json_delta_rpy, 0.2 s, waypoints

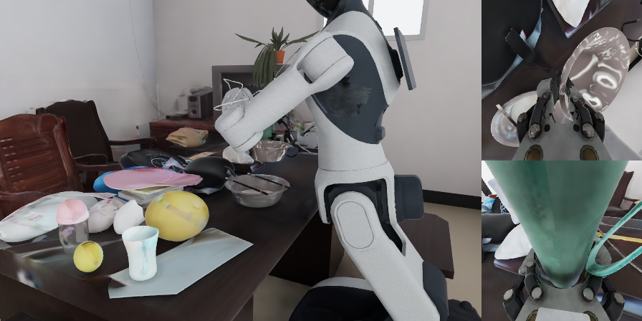R 447 -373 130, 96 27 -6, 27 -96 0, 89. L 363 -66 148, 6 -53 -85, -53 -74 42, 6. Camera -256 1226 493, 44 -86 -26, -89 -46 0

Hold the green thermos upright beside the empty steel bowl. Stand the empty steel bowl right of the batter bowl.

{"right": {"position": {"x": 0.9, "y": -0.6, "z": 0.1}, "rotation": {"roll": 0.1, "pitch": 0.2, "yaw": 0.3}, "grip": 0.40}, "left": {"position": {"x": -13.1, "y": -42.8, "z": -38.4}, "rotation": {"roll": -0.5, "pitch": -0.5, "yaw": -6.7}, "grip": 0.00}}
